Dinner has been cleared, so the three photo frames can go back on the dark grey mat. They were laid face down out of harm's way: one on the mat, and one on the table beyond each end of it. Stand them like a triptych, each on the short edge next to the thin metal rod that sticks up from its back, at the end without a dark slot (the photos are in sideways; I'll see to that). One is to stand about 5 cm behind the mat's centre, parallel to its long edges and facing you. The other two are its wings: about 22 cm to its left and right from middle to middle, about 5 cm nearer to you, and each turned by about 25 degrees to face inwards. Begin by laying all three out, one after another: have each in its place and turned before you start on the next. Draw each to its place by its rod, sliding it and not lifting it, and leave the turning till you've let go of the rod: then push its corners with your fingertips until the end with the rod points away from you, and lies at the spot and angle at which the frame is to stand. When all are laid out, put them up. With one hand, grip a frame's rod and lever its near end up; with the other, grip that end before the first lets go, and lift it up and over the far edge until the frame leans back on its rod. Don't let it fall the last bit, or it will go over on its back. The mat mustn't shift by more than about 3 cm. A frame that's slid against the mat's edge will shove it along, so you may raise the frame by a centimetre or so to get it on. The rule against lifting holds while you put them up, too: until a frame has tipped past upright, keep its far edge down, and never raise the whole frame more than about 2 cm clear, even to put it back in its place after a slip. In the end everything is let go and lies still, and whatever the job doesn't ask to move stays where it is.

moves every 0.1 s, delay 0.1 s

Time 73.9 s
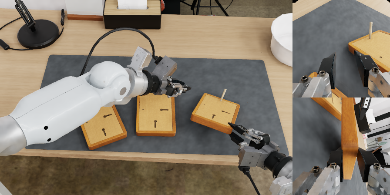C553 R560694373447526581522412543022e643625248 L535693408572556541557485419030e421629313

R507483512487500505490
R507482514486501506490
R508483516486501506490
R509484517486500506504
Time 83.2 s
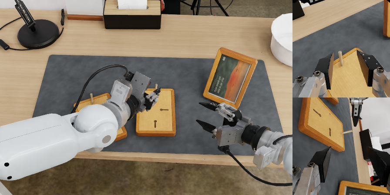C553 R538689381429527565509412546055e638631262 L511692407548545576582508443038e403628303

R491505494504497498500 L495501500
R491507493504498498500 L496501499501499500500
R492504495504498499500 L496501500
R491506493503497499500 L495502500501498501500
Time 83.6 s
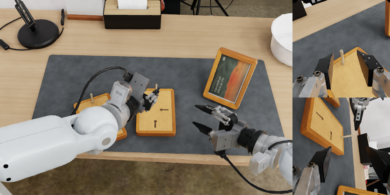C553 R536689379428525565506409541055e637631263 L510692407546544577583509445038e403628303

R493505495503498498500 L495502500
R494506495503498498500 L496502499
R494504495 L497502499
R496503497 L497502500
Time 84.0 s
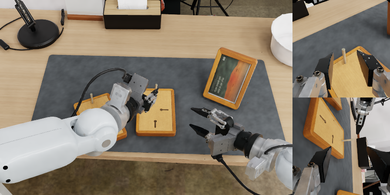C553 R533691378427524564502407536055e637632264 L509692407545544578584510446038e402629303

R498502498 L498501500
R498502498 L497501500
R498502498 L497501500
R498502498 L498501500
R499501499
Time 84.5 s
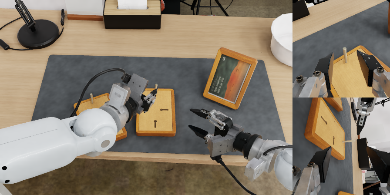C553 R533691378427523564502407536055e637632264 L509692407545544578584510446038e402629303

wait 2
L504511510499498498500
L509520518498497496500
L509518515498498496500
L505514514
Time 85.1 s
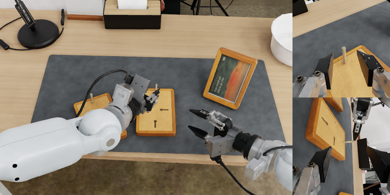C553 R532691377427524564502407536055e637633264 L511697410545544578585507448038e406632305

L504513514
L506513512
L504509509
L503506507500500500493
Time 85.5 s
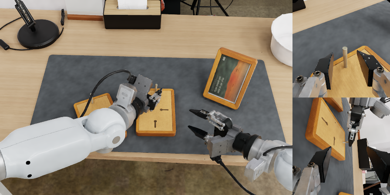C553 R532691377427524564502407536055e637633264 L513702414545543578585505448038e410635307

L502505505500500500493
L501503503500500500465
L501501501500500500468
L501500501500500500480
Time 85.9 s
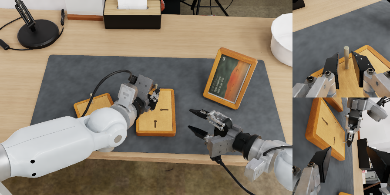C553 R532691377427524564502407536055e637633264 L513704416545544578585505448014e412636308

hold
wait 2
L501500503492500500496
L501500505484500500496
L501500506481500500496
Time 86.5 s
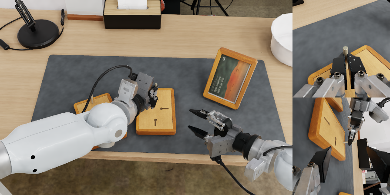C553 R532691377427524564502407536055e637633264 L514704417544549575586501448006e413634308

L500501506481500500496e514492509
L500501504489500500496e509497506
L500501505488500500496
L500502505483500500496
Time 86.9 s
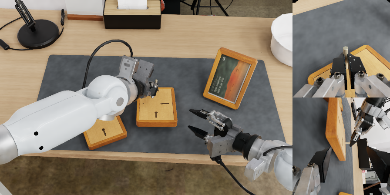C553 R532691377427524564502407536055e637633264 L514704418544563563586492449006e416631311

L499501505489500500496
L499501503497500500496
Le502493502
Le502493502
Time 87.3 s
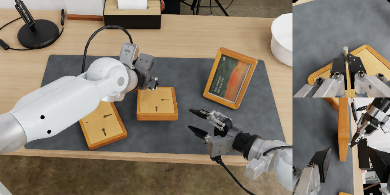C553 R532691377427524564502407536055e637633264 L514704419544572553585484450006e421628314

hold
hold
hold
R490508508
R480515516499499500500
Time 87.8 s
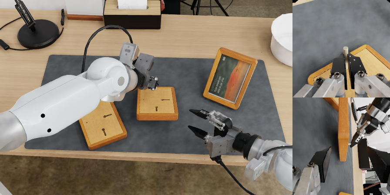C553 R532692378427523564502407536055e636633265 L514704419544572553585484450006e422627314

R483513513
R487509515500500500487 Le503488502
R482509518500500500487 Le503485503
R484506513500500500491
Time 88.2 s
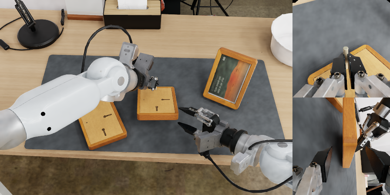C553 R524696384426524562501407537049e632636273 L514704419544572553585484450006e422625314

R494502508
R501501504500501500471
R500500502500501500471
R501499501500501500480
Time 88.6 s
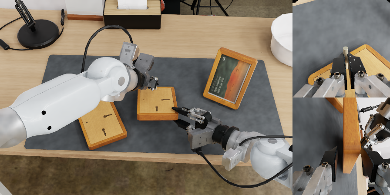C553 R521697386426524563501407537028e629638277 L514704419544572553585484450006e422624315

R501500500500500500494
R500500500500500500494
R500500500500500500494
R500500500500500500504 L500501499500500500526
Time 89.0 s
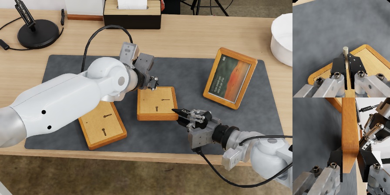C553 R521697387426524563501407537021e629638277 L514704419544572553585484450006e423623315

L500501500500500500526
L501499500500500500520e502495501
L503495501500500499506e502495501
L503494502
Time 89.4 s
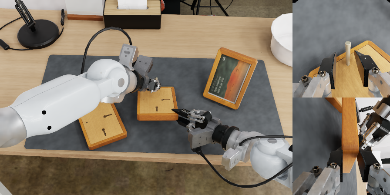C553 R521697387426524563501407537021e629638277 L513705419544573553586485451030e423623315

L502497501
L501498501
L495487493
L489475486
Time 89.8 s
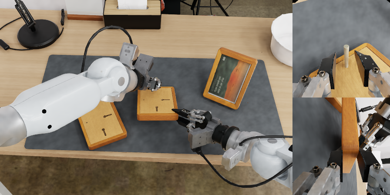C553 R521697387426524563501407537021e629638276 L514704418544573553585484450030e422622315

L491480489
L486485490
L477487487e479481488
L476487491e482479489
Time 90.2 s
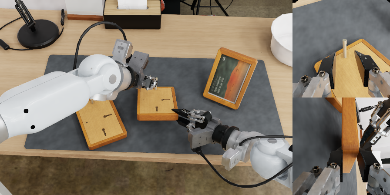C553 R521697387426524563501407537021e629638277 L508697414544573553585484450030e415617311

R500496502495500500500 L475491493
R500491505491500500500 L471496492
R500489506491500500500 L464497495
R500489507491500500500 L465496494
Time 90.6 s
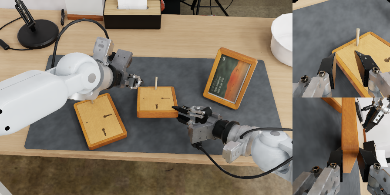C553 R521695388426528561502410544021e629636277 L497693412544572553585484450030e407612307

R500488508489500499500 L466496492
R500489508490500499500 L467496494e484487485
R500487511488500499500e495495508 L482498496e493486493
R500485514485501500500e491494512 L495499498
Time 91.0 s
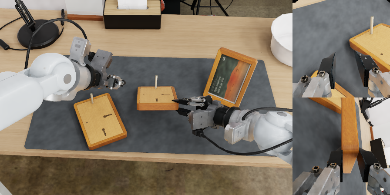C553 R521691390426536556502417556021e628632279 L485692410544572553585484450030e400610301

R499484517483501500490 L500501498
R500485518483501499490
R501487520483501499504 Le504490501
R501488521483501499500 Le505487502
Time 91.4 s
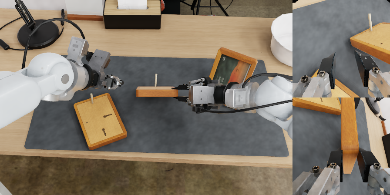C553 R521684396426550545503436576021e623628287 L484691410544572553585484451030e400607301

R501490522483501499490
R501492521484502499490
R502496515490502500504
R503498513492501500500e481502514
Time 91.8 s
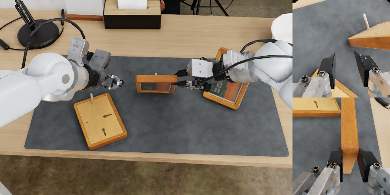C553 R520680402426559533504455589021e613625297 L484691410544573553585484450030e401605301

R503499513491501500500 Le505488502
R502499513490501500500 Le506487502
R502500510494501499500
R503501508495501499500
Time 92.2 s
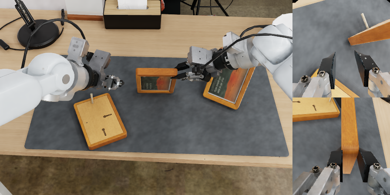C553 R520679406426562526504465594021e605625303 L484691410544573553585484450030e402602302

R502502508494501500500
R503502509494501500500
R503502509494501499500 Le505490501
R503502509494501499500 Le505490502
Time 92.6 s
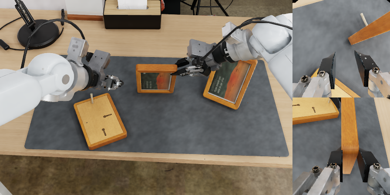C553 R520678409425563521505473596021e599624307 L484692410544573553585484451030e402602302

R503503506496501499500
R503503503
R503503501
R502504501
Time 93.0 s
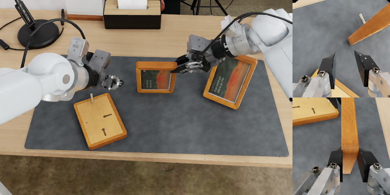C553 R520677410426564519505477597021e594624309 L484691410544573553585484450030e403600302

R502504501
R502503501
R502503500
R502503500
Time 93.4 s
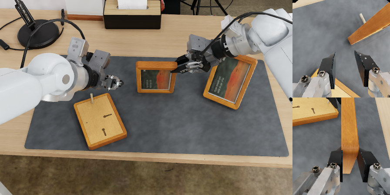C553 R520677410426564519505477597021e593624310 L484692410544573553585484450030e403600302

R502503500
R502503500
R502503500
R502503500
R502503500
R501502507497503500514
R499502515494506501507
R497498519495509502507
R498494521497512502500
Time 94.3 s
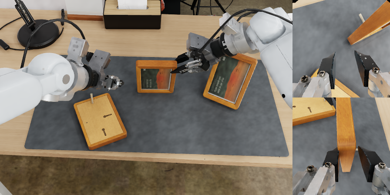C553 R521679414427565520511482598029e589624311 L484691410544573553585484450030e403600302

R498495521498512501505
R495495519498511501505
R493495518498511500510
R495496518499511500508
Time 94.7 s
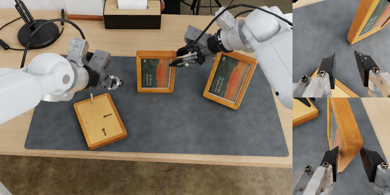C553 R521680422432567529528487595035e586624312 L484691410544573553585484450030e403600302

R493497515499510499514
R491499512498510499511
R489499510497508499523
R489499508497507499518
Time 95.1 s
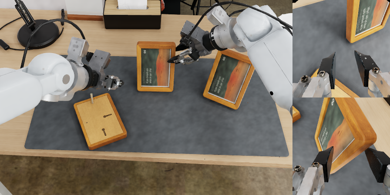C553 R521682428439570538543489590052e584624313 L484691410544573553585484450030e403600302

R490499509499507499515
R493500509500506498507
R491500507500505498512
R491500506500505499510
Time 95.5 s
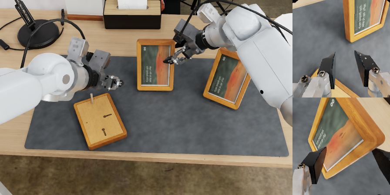C553 R519684432446573542552490585071e581624314 L484691410544573553585484450030e403600302

R494499505500504499507
R493499504500503499507
R492500505500503499505
R494500506500504499500
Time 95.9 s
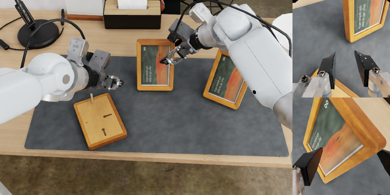C553 R518685434451575544556489582081e578624315 L484691410544573553585484450030e403600302

R496499504
R496497501
R497496500
R497496500
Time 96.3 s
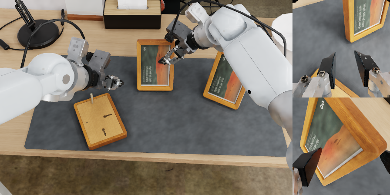C553 R517686435453576546559488580083e577624315 L484691410544573553585484450030e403600302

R498497500
R498498500
R498498500
hold
R504492496 L495500491506504504500
R508485492 L489500482512507508500
R514478489 L485503475514508510500
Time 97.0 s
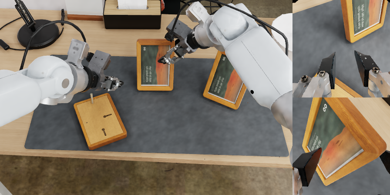C553 R517685435453575545559489580083e578624315 L483691410544571555584488448030e402599301

R513475487 L487504473513509510500
R511472482501499501500 L489503474513509510526
R509471478501499502500 L488502476513508509526
R504481483 L493503482507505505518e486505486
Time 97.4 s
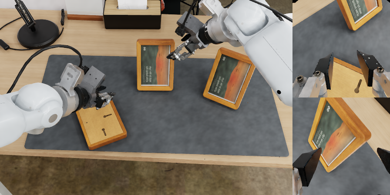C553 R524674428452575546559489580083e591620310 L476691401541563565576515437045e393598293

R486497486503500505500e519499491 L492503483507504505505e486506486
R472508484504500508500e519510491 L490500483511506508500
R479514483502499504500 L492504483507505506500
R475514484502499505460 L492503484508505505500
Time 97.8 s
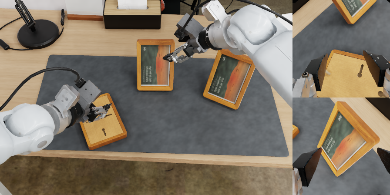C553 R519672423447569550561490579083e600620306 L473692394541558570569530434056e388599287

R471511486504500508460 L490500483511507507500
R475513485502499506465 L490504483507505506500
R475514484502499506484e506509496 L491502484508505506500
R472510487504501508495e506510495 L490499484512506507500
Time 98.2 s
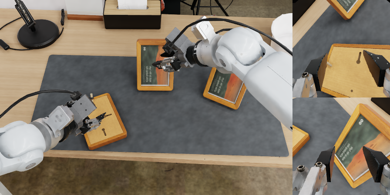C553 R508675419441561553561491578042e603628304 L469692389542552574560545434056e384600282

R479515486502500505500 L490503485508504506500
R476516484502499505500 L491503484507505506500e489509483
R474513486504500507500 L491499483511507507500e487511480
R476513485502500506500 L490503485508504505500
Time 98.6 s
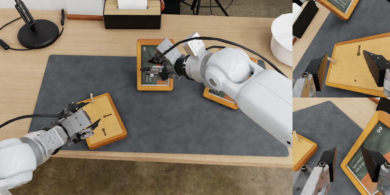C553 R499679415437552557563492577039e604632303 L465691384545545578549560437056e380602276

R476514485502500506500 L491505483508504506500
R472511486504500508500 L490501482511506508500
R475513486502499506500 L490503485508504505500
R475514485502500506500 L490502485508504505500
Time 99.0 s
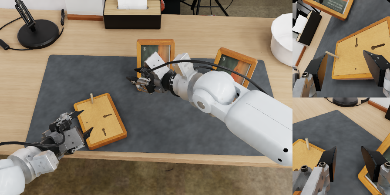C553 R488683410432543559564495577039e603640301 L462692378547538580538573443056e376604269

R473511487504501507500 L489501482511506508500
R475514485502499505500 L489503485508505506500
R476513486502499505500 L490502486507505505500
R478511489503501506500 L490499487509505506500
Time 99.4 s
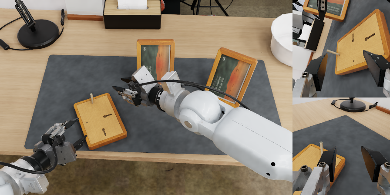C553 R479686406429534562565497576039e600648301 L459692371551531580527583451056e373607263

R476514486502500506500e489525495 L488502488509503506500
R486510491501500503500e493517496 L492501493505502503500e495509487
R490506494501500503500 L493502494503502502500e496508487
R490504495502500503500 L493500494505502503500
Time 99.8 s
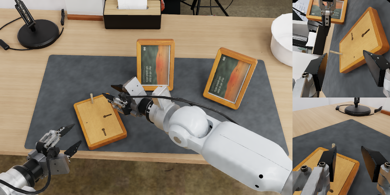C553 R471690403427528563565498576039e597655300 L456692367554527580519589458056e371609258

R488507494501500503500 L493500494505501503500
R492508496 L494503495503501502500
R494507497501500501500 L495502496502501502500
R494506497501500502500 L495502496502501502500
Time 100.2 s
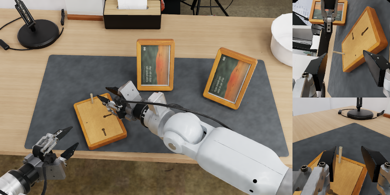C553 R467690401426523563565499576039e595657299 L454691365555524580514592463056e370610255

R494507496 L495501496503501502500
R495507496500501501500 L495500497503501502500
R495505497 L495501497502501502500
R496505497 L496500499
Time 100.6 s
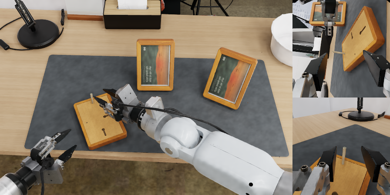C553 R465692400426521564566500575039e594659299 L453692364556522580511593466056e369611253

R498503498 L497500500
R500503500 L498500501
R500503500
R500503499
R500502499
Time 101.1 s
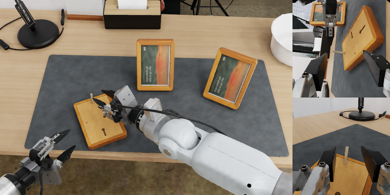C553 R464692400426521564566500575039e593660299 L453692363556522579510594466056e369611253

hold
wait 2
R490509507498500502500
R482516512496501504500
R486515510496501503500
